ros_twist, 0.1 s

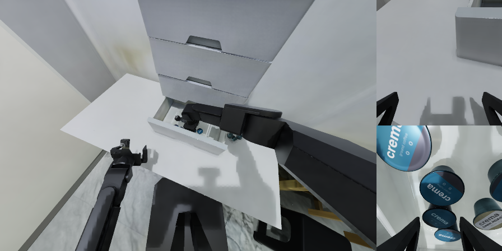R 539 -28 63, -8 -22 -97, 93 -38 1, 46. L 393 275 141, 84 9 -54, 1 -99 -15, 99. Base. Camera 214 24 655, 51 -3 -86, 0 -100 3

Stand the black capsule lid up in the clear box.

right_twist: {linear: {x: -0.021, y: 0.040, z: 0.105}, angular: {x: 0.36, y: 0.19, z: -0.25}}
right_gripper: {position: 0.047}
left_twist: {linear: {x: 0.000, y: 0.000, z: 0.000}, angular: {x: 0.00, y: 0.00, z: 0.00}}
left_gripper: {position: 0.099}
cmd_vel: {linear: {x: 0.000, y: 0.000}, angular: {z: 0.00}}
